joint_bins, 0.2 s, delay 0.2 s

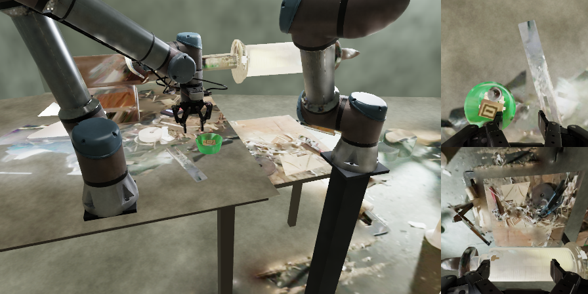R joints 44 -128 110 -94 -70 -40, 372 -459 740, 50 -2 -86, 2 100 -1, 88. L joints 16 -102 137 -125 -90 -75, 220 119 395, 0 0 -100, -4 100 0, 56. Camera -734 266 876, 84 -22 -50, -25 -97 0

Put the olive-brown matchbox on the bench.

128 128 128 128 128 128 255 128 130 126 129 128 132 163
